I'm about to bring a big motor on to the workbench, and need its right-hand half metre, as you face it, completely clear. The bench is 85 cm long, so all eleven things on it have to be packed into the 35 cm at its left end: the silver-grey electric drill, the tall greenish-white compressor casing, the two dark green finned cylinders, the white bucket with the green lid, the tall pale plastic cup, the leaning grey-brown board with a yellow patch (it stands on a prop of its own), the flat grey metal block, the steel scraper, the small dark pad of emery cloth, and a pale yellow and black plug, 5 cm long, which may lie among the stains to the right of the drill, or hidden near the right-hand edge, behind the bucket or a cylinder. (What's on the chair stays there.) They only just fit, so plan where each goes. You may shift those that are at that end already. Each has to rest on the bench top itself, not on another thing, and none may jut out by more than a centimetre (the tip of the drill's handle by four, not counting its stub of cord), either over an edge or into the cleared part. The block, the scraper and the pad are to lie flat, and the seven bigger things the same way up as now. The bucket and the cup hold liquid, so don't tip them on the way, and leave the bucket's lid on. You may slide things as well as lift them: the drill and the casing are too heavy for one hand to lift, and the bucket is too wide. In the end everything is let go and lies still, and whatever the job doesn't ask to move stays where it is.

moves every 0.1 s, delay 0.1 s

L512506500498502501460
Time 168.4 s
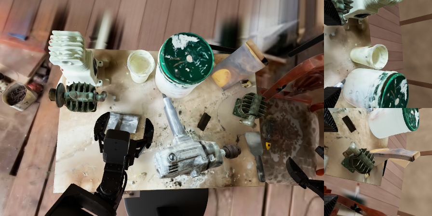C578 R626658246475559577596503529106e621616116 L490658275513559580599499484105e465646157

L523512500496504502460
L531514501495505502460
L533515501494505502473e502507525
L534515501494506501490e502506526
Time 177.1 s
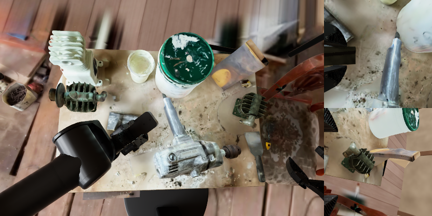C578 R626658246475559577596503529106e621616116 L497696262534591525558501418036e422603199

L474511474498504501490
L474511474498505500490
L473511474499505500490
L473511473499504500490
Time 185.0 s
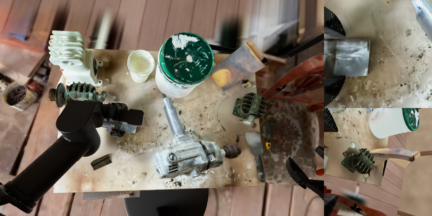C578 R626658246475559577596503529106e621616116 L483715273525597496486500401063e431616206

L500502499500500500460
L500502499500500500460
L500502499500500500460
L500497499
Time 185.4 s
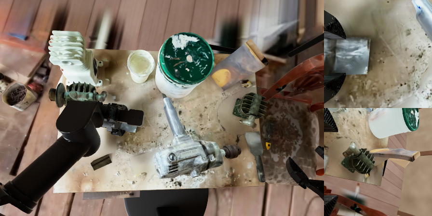C578 R626658246475559577596503529106e621616116 L483715273525597496486500401063e430615206

L500493499
L500485500
L501478502
L501483505
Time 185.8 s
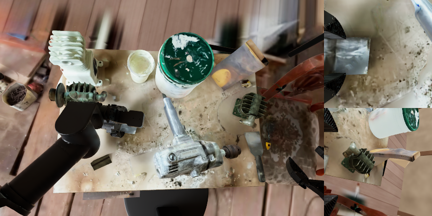C578 R626658246475559577596503529106e621616116 L483711271525597495486499401063e429614206

L501491505
L501496503
L501496503
L501496503
L501496503
L500497503
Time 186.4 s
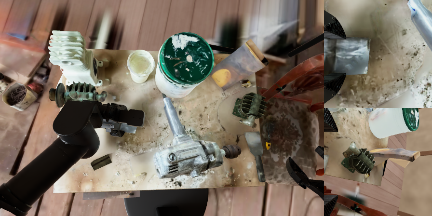C578 R626658246475559577596503529106e621616116 L483709272525597496486499401063e429613206

L500498502
hold
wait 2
L502500488
L505500475500499500490
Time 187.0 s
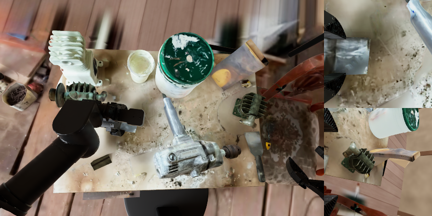C578 R626658246475559577596503529106e621616116 L483708271525597497486500401063e428612204

L507502465
L509502463499499499490
L508502463
L508503463499499500490
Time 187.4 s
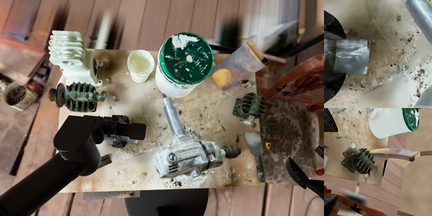C578 R626658246475559577596503529106e621616116 L486708258526597497488500401063e424609198

L508503463500498500490
L509503461
L508503461499499500490
L508504465
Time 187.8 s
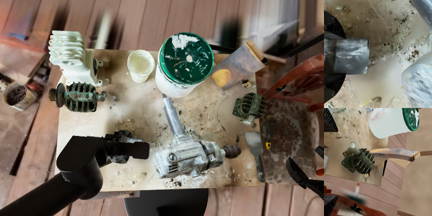C578 R626658246475559577596503529106e621616116 L488709245526597499491501400063e421606193

L506503475
L505505479
L503506482499499500490
L504506481
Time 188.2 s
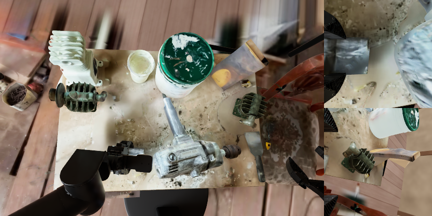C578 R626658246475559577596503529106e621616116 L490710237526597498492500400063e420604191

L503505485
L503504488
L501506492
L501508495
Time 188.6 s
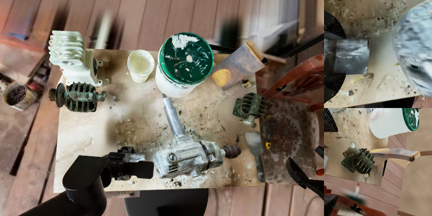C578 R626658246475559577596503529106e621616116 L491711233526597498492500400063e420604190

L500509497
L500509497
L500507498
L501505497
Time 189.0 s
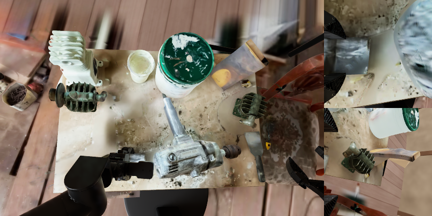C578 R626658246475559577596503529106e621616116 L491714233526597498492500400063e421605190

L500505498
L500504497500500500518
L500503498500500500518
L501502497500500500516
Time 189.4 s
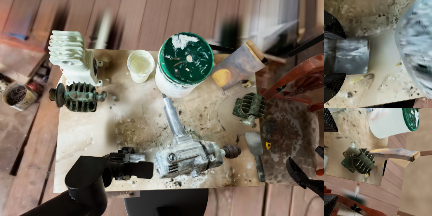C578 R626658246475559577596503529106e621616116 L491715233526597498492500400073e421606190

L500502497500500500507
L500503497
L499503496
L499502497
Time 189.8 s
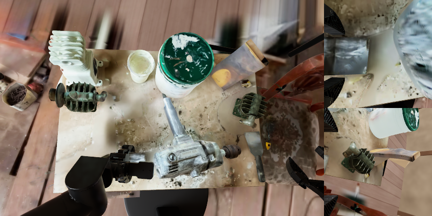C578 R626658246475559577596503529106e621616116 L491715233526597498492500400080e421606190

L499502498
hold
hold
hold
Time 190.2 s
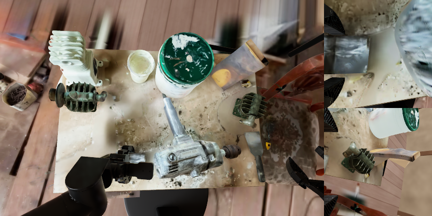C578 R626658246475559577596503529106e621616116 L491715232526597498492500400080e421606190

hold
L502483504500503501500
L505466508500506501500
L514464518502510501500
L518473523503514502500
L524481524503517501500
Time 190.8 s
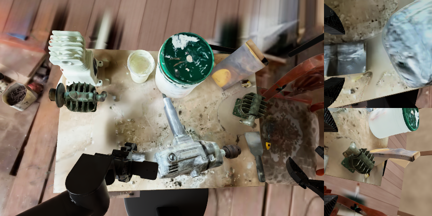C578 R626658246475559577596503529106e621616116 L494704236522597495478500402080e421606193

L525486525503518501500
L523490525503518502500
L523490525503518502500
L523490525503518503500
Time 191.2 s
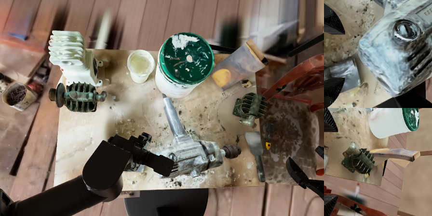C578 R626658246475559577596503529106e621616116 L504699245518598492453502412080e427612202

L523490526503518503500
L523491526503518502500
L522491526503518502500
L522490526503518503500
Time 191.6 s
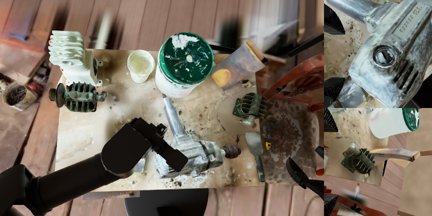C578 R626658246475559577596503529106e621616116 L514696254513599492431503428080e435616213

L522490526503518503500
L522490526503518503500
L521490526502517503500
L513493517502510502500
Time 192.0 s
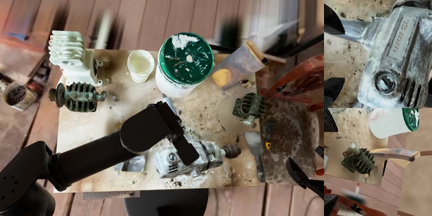C578 R626658246475559577596503529106e621616116 L523693263507599492414502449080e444617224

L511495515502509501500
L512496513501511502500
L513494515501510502500
L509496511501506501500
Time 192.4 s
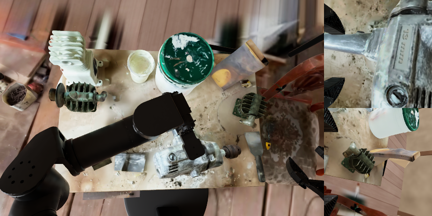C578 R626658246475559577596503529106e621616116 L529691268504600493408501461080e450616230

L506499509501505501500
L506501508501505501500
L506501508501505501500
L505500507501504501500e507492510
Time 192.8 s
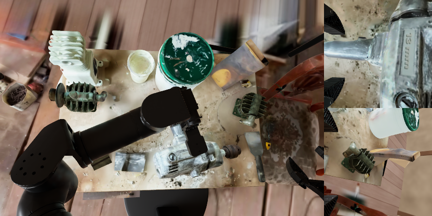C578 R626658246475559577596503529106e621616116 L531692271502600494405500468080e454615234

L505500506501503500500e506492509
L505500506501503500500
L505501506500504501500
L504500505
